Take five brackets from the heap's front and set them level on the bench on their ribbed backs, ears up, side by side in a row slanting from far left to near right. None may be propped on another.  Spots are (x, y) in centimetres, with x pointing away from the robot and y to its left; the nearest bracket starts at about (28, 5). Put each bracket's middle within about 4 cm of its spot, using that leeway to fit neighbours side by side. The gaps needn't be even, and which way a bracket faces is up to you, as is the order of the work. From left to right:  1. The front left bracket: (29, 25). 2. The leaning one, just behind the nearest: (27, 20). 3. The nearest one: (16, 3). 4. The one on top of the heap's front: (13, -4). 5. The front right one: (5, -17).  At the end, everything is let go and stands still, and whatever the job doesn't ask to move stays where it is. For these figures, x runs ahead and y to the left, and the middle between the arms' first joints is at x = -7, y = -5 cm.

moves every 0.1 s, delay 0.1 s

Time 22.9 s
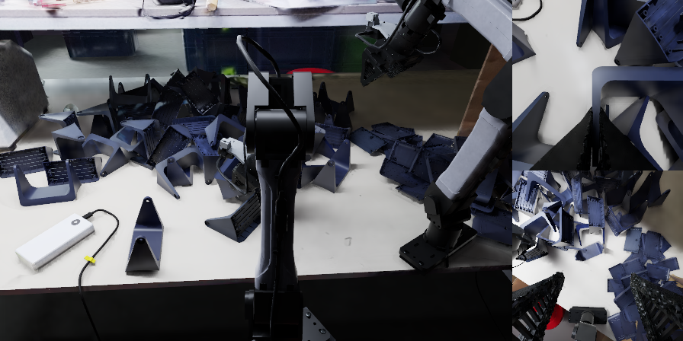C534 R571576459473589537582501558094 L485638434444579526538496593009

L499484501505499500492
L498484501505499500492
L498484500504499500492
L498486500504499500492
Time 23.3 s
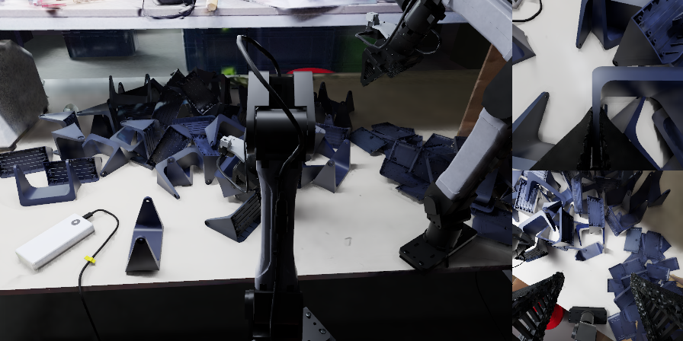C534 R571576459473589537582501558094 L485637435444579527538495593009

L498492499
L498498499
L498502498
L498502499
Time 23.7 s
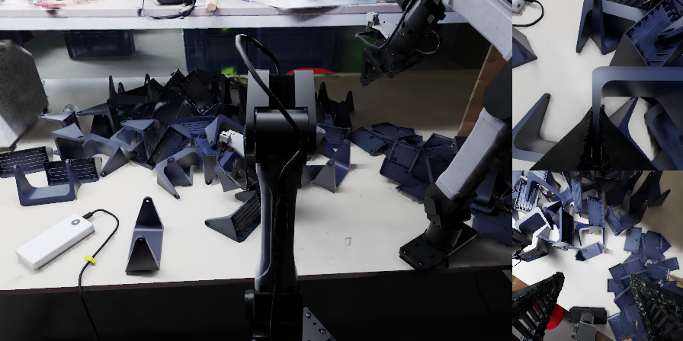C534 R571576459473589537582501558094 L485634435445578529538492592009

L498501499
L499501499
hold
L499495500501499500492
L497489500503499500492
L493479497502501501492
L490470494502502502492
L483459489492511506492
L478455485483519510492
